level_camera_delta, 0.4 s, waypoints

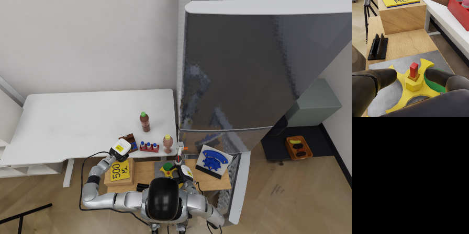R -7 1276 352, -85 51 15, 19 2 98, 43, tips -19 94 191, -20 150 198, -18 100 111, -38 101 108, -57 105 101. L -267 1157 456, 25 95 21, 49 -31 82, 31, tips 10 96 192, 12 144 195, 12 102 112, 31 108 109, 50 113 101. Camera 1278, 2 85 53, 100 -2 0

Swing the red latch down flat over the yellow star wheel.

R500499501501500501497t500501500m500500500l500500500 L482512524509518533501l500500500
